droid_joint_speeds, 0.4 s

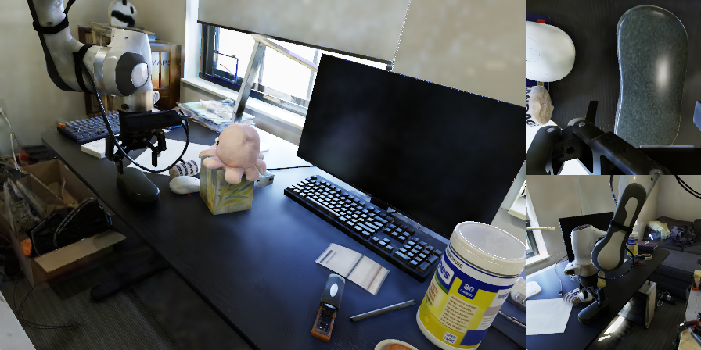R joints 25 30 4 -123 -7 154 -46, 500 278 69, 2 0 -100, -99 15 -2, 88. Camera 52 -473 498, 72 54 -43, 65 -75 13

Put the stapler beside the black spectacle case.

[-0.17, -0.42, 0.00, -0.23, 0.11, -0.20, -0.07, 0.00]
